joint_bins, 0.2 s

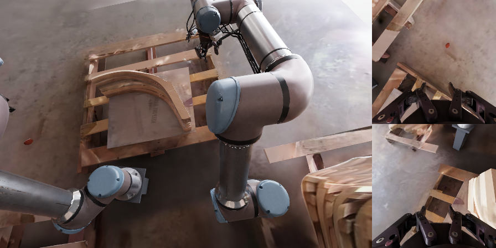R joints 104 -59 67 -92 -102 336, 640 -67 423, -5 -22 -97, -64 76 -14, 66. L joints 141 -71 86 -108 -91 -266, 292 881 425, 5 3 -100, 66 75 6, 67. Camera -15 -36 1079, 38 8 -92, 10 -99 -5

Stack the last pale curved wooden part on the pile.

128 128 128 128 128 128 193 128 128 128 128 128 128 193
